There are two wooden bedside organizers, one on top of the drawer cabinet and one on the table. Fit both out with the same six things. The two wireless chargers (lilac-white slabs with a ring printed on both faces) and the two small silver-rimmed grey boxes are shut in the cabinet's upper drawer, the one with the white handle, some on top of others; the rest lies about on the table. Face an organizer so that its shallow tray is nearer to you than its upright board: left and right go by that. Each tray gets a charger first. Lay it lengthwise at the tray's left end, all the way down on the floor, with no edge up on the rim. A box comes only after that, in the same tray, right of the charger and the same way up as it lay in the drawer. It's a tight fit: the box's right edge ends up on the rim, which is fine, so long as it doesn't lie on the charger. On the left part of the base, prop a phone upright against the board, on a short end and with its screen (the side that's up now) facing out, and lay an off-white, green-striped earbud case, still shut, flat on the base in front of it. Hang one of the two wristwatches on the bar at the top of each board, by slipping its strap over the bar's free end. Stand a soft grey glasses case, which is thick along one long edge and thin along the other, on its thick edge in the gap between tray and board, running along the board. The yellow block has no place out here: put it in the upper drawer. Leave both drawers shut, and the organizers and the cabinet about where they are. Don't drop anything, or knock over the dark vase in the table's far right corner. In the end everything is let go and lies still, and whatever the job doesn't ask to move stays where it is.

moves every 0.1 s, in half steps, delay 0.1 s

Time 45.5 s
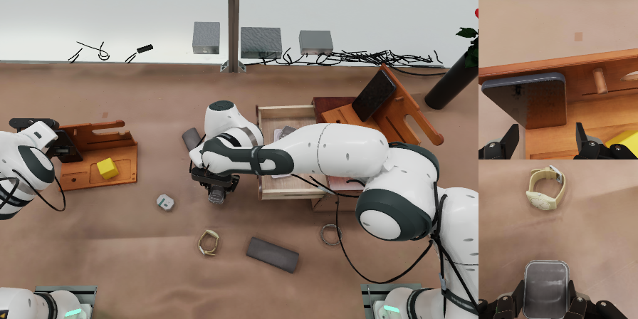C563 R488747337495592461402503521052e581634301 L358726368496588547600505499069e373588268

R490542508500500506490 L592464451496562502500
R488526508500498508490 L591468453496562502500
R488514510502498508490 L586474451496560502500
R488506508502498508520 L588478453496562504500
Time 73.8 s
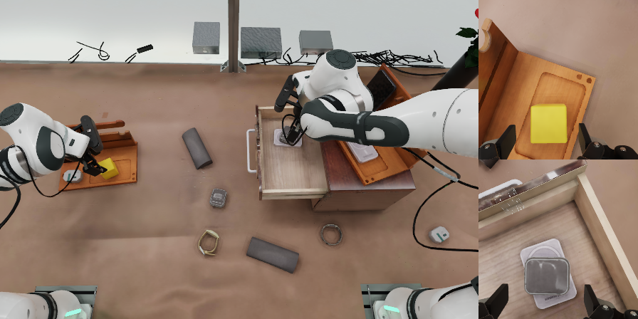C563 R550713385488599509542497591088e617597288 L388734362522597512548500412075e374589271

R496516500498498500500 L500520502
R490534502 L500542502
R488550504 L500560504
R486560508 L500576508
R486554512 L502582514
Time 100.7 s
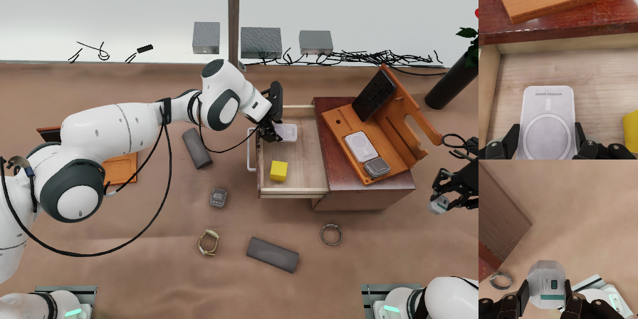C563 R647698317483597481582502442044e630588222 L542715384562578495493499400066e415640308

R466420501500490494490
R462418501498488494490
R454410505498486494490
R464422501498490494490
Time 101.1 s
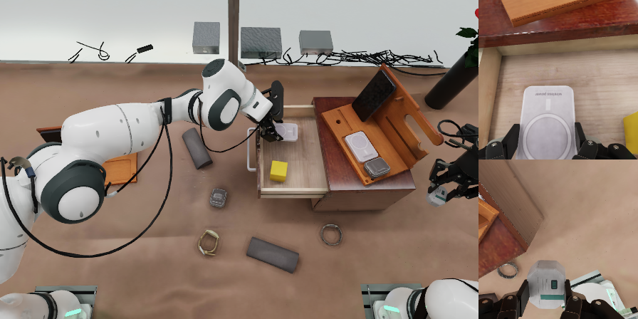C563 R641689320486597479587502450044e631589221 L542715385562578496493500400066e416640308

R464422505500488496490
R464422507498488496490
R458418511498486496490
R468430507498488496490
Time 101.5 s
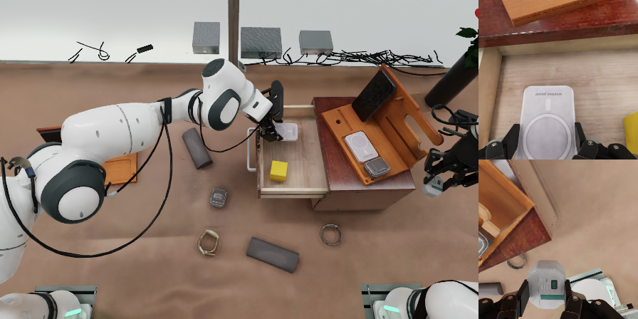C563 R633679324488597479591502459044e632588221 L542715385562578496493500400066e416640308

R466432515496488496490
R463434521494486496490
R457432529494484496490
R467442523494488496490
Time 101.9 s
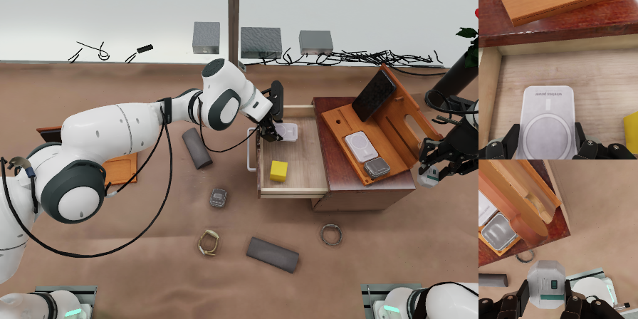C563 R625670327490597480594503467044e632588222 L542715385562578496493500400066e416640308

R465446529494486496490
R463446535492486496490
R457442541492482494490
R469450533494486494490
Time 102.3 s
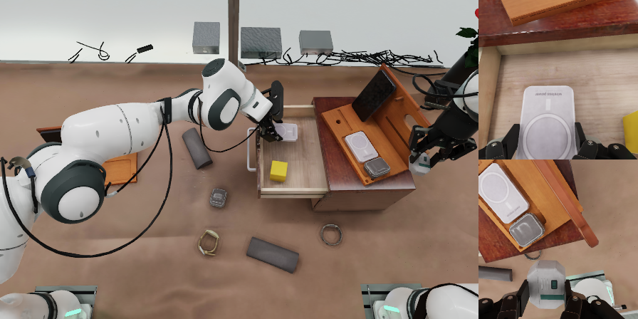C563 R616663333493597479597502477044e633586229 L542715385562578495493500400066e416640308

R467456541494486494490
R465460547494486496490
R460460555494484496490
R471464545494488496490
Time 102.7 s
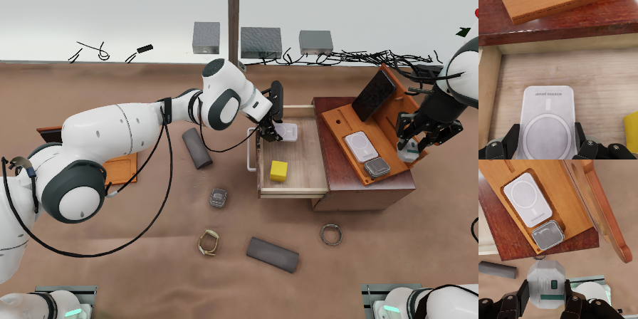C563 R609659340495598479599502486044e632585237 L542715385562578495493500400066e416641308

R470476551494486494490
R472484557494484494490
R468490565494482494490
R482490553494488492490
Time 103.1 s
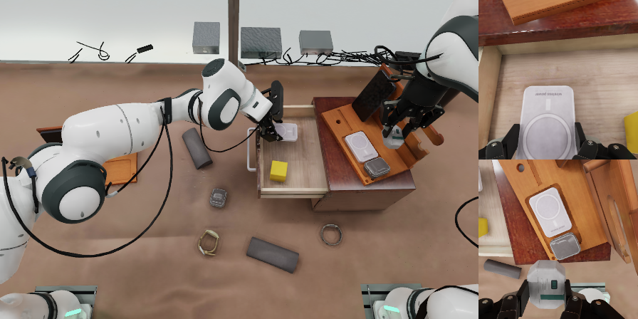C563 R600658348496597478600503495044e631584248 L542715385562578495493500400066e416641308

R486500560496486490490
R492510564496484490490
R494518572498482488490
R504514562500486488490
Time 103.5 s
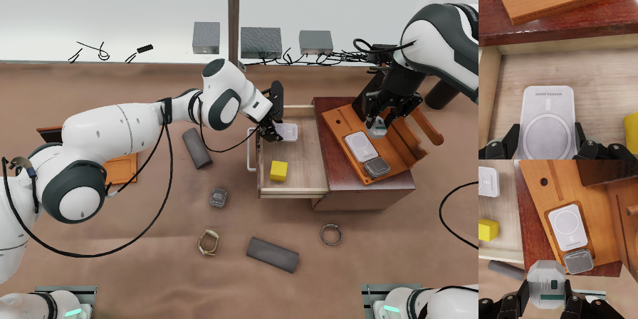C563 R592660356496597475600505504044e629585259 L542715385562578495493500400066e416641308

R506524568502484488490
R508532570502484488490
R508538576504482488490
R512530564504486488490
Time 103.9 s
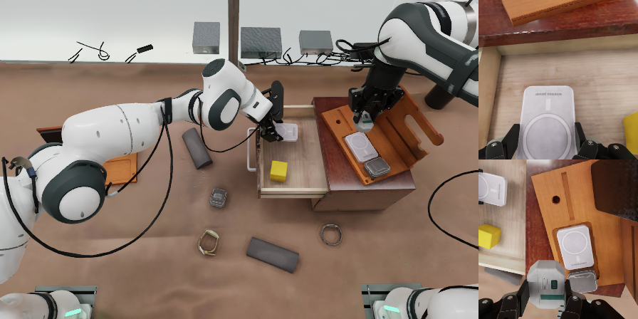C563 R588667365499597474599505514044e627587270 L542715385562578495493500400066e416641308

R514536564504484488490
R518540567504482488490
R518544569504482488490
R520536561504486488490
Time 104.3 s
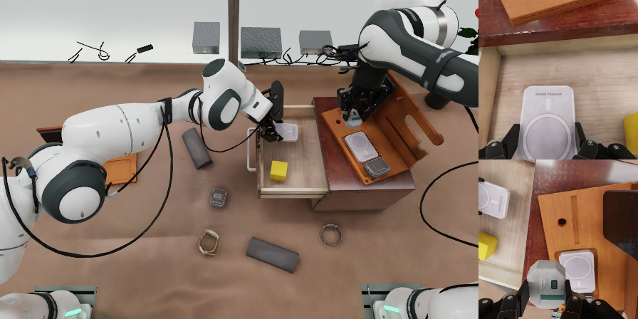C563 R585675373501597475597505523044e625591279 L542715385562578495493500400066e416641308

R522532555504488488490
R524526551504488488490
R527518545504490488490
R529514541504490488490
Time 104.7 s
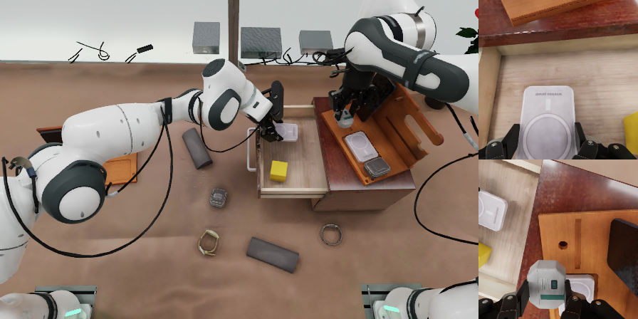C563 R583683379503597475595505530044e624594286 L542715385562578495493500400066e416641308

R529508537504492488490
R531502533504494488490
R531500529506496488490
R531498529506496488490
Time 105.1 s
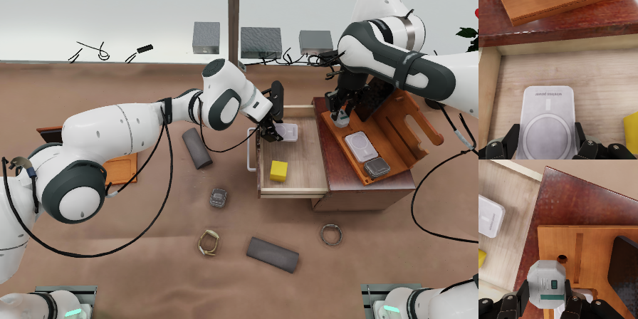C563 R583688382504597475594505534044e623597290 L542715385562578495493500400066e416641308

R531496527506496490490
R531496527504496490490
R533494525504498488490
R533490523504500488490
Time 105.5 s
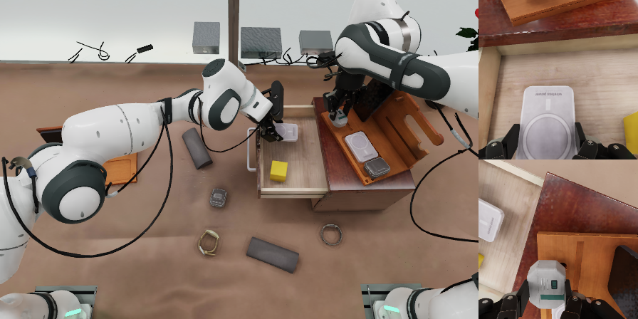C563 R582690384505597475593505537044e622598292 L542715385562578495493500400066e416641308

R533486519506500488490
R533484517506500488490
R536482515506500488490
R536482513504500488490
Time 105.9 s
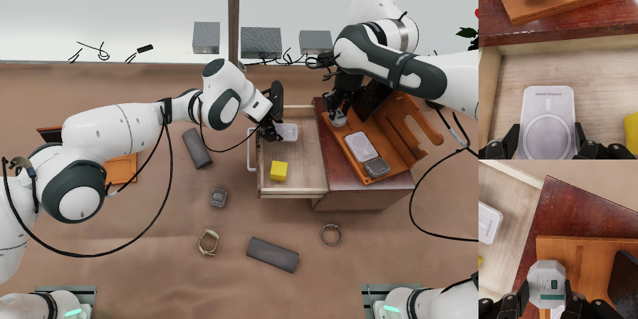C563 R582691384505597475593504537044e622598293 L542715385562578495493500400066e416641308

R530482511504502492490
R522486505502502494490
R516490496
R510494492
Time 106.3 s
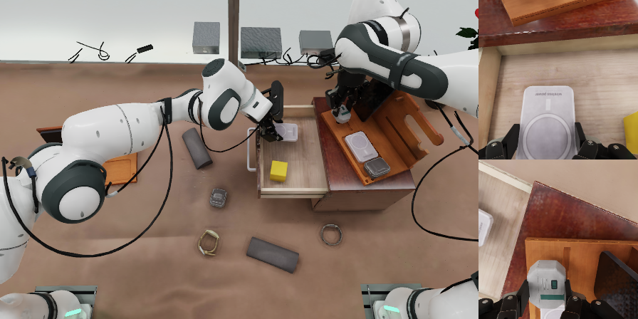C563 R585689387509597478592500538044e622598293 L542715385562578495493500400066e416641308

R504496490
R500496492
R500496494
R500496496
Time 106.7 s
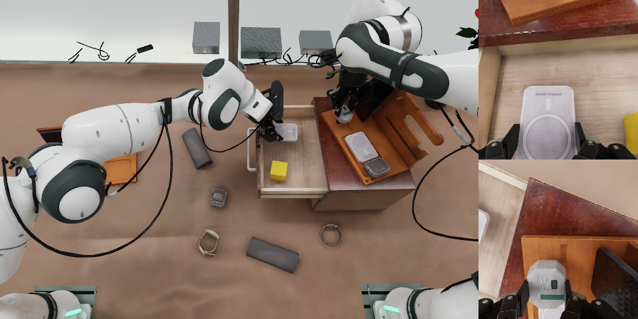C563 R586689386510597477593499537044e622598293 L542715385562578495493500400066e416641308

R502498496
hold
hold
R500502496
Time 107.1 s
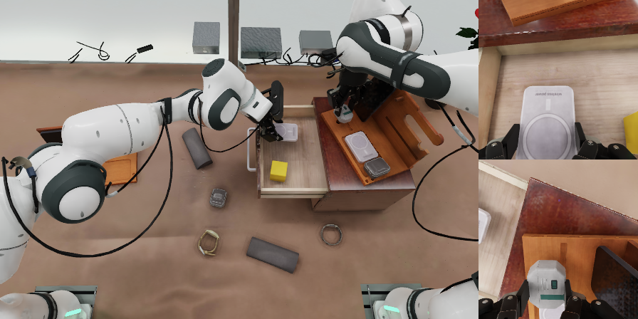C563 R586688386510597477593499537044e622598292 L542715385562578495493500400066e416641308

R500502496
R500502496
R500502496
hold
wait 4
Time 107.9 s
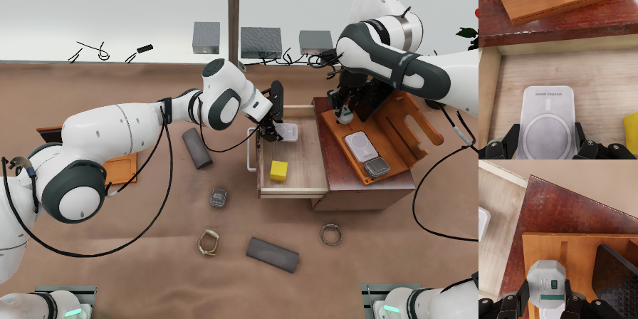C563 R586688386510597477593499537044e623598292 L542715385562578495493500400066e416641308

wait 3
R502508502 L490472492500494500490
R502514502500502500490 L481446483498488500490
R504518502 L469420475498482500490
R504516504 L465428473498482502490
R504522506 L453422465498474504490
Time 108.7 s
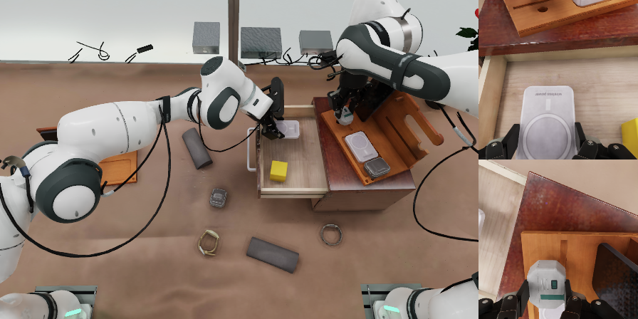C563 R587689385510597477593499537044e623598292 L542708384564577498497500400066e414635307

R504526508 L443422460496466504490
R502530508 L437424458496462504490
R502530508 L423422458496456506490
R502528510 L413422459496450508490
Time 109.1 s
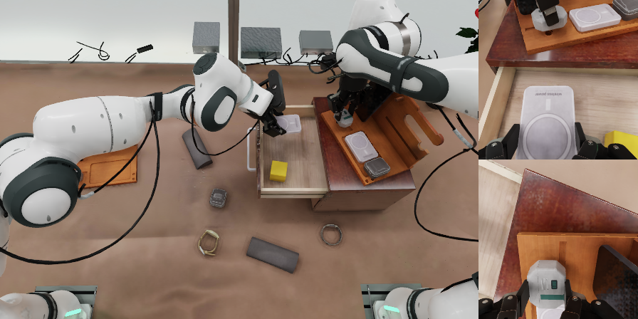C563 R588692385510597477593499537044e623598292 L540696380565576506511498401066e410623301

R502522512 L415438469498456508490
R502516512 L409438469498452506490
R500510514 L407438469498448504490
R500508514 L419450475498454504490
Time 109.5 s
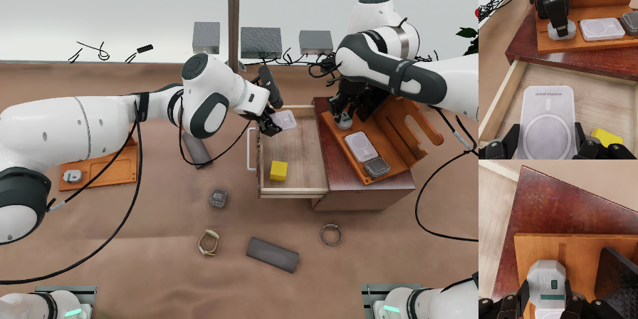C563 R588694384510597477593499537044e623598292 L533688376562577515527497404066e406611293

R500508514500502500514 L411448473500452504490
R500508514500502500514 L403444475500448502490
R500508512500502500514 L412452483502456502490
R498504514500502500508 L401452479502452502490
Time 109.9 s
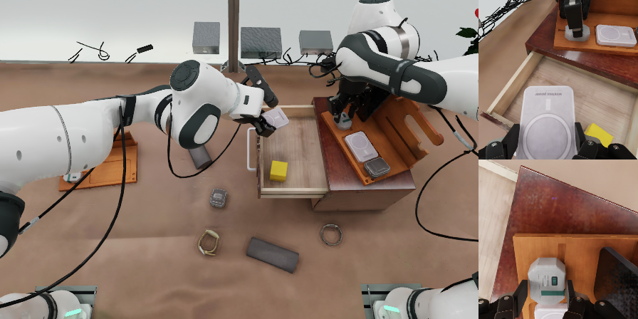C563 R588694385510597477593499536054e623598292 L526682372557578525546495411066e403602283

R496498512 L391452479502448502490
R494496512 L402460483502456500490
R492466516 L395462481502454498490
R487442518 L387466478502450498490
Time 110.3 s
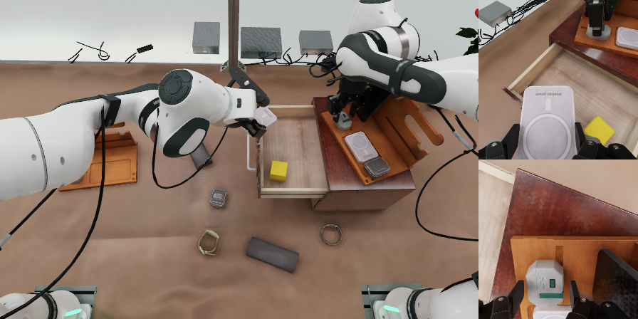C563 R588694385510597477593499536058e623598293 L517678369549580536563496422066e400596274

R490442514 L400472485502456498490
R477446483498492500530 L395476481500454496490
R463454453498486502530 L389480479500452494490
R466466445498486502529 L398482483500458496490
